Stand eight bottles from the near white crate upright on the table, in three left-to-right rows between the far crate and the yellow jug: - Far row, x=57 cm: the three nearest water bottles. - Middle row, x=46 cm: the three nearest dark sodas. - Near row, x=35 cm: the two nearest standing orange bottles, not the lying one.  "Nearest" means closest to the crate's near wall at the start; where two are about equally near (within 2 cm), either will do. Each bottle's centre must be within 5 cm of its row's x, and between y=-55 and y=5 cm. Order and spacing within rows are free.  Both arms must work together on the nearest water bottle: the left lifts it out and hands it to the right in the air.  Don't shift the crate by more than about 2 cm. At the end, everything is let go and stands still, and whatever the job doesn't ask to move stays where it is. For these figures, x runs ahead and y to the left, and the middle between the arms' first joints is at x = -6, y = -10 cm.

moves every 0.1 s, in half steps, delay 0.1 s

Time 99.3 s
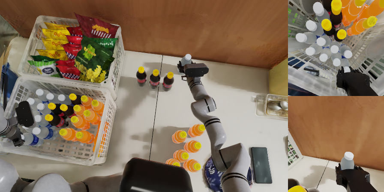C572 R557728370492553584600500509053e572666251 L375713271479597490543500410029e404584258

R500500500500500500512 L500460500
R500500500500500500510 L498438502
L498428504
L498444504
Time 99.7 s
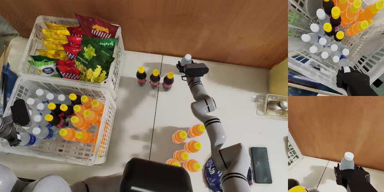C572 R557728370492553584600500509063e573667251 L375702270479597489543499410029e404579252

R501488490 L498446504
R502476482 L500434500
R506482483 L498446502
R506466477 L498440504
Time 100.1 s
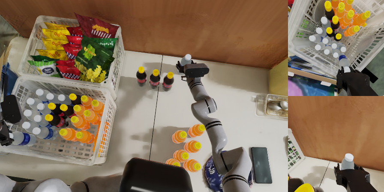C572 R557724368492553584600501509063e575669247 L375692270479597490543500410029e404575242

R499440468 L500426502
R490422463502492498500 L500398504502492502490
R487424457500486498500 L502384504502484502490
R481424452500480500500 L517380506502476500490
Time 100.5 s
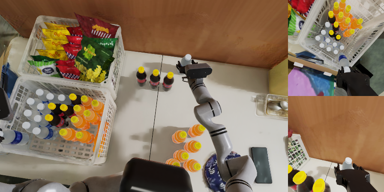C572 R553709361487553584599501515063e581670242 L376673271479597488547500412029e404574234

R473426449500476500500 L529384505500472500490
R477448456498480498500 L543412510500476500490
R483464468498484498500 L551440511500480500490
R483474470498486498500 L554452513500482498490
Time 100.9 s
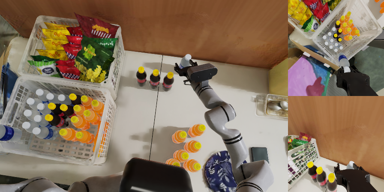C572 R547697352475553581596501529063e590668239 L383654272481597485564501423029e403574232

R490484481500492498500 L533470509500490498490
R486484477500488498500 L539480510500490500490
R474478466500482498500 L558480512498482500490
R468472461500480500500 L572484519500482498490
